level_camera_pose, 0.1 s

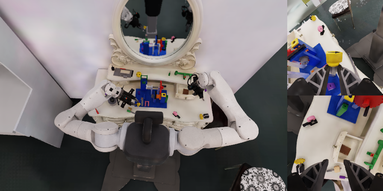R 351 1012 568, -9 98 19, -23 -21 95, 33. L -42 1097 517, 69 71 -13, -53 39 -75, 13. Camera 1242, 1 88 47, 100 -1 0
R588753392491598519477479595033 L489774379569571487447539425013

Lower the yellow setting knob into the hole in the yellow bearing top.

L481772381578562497465539415000
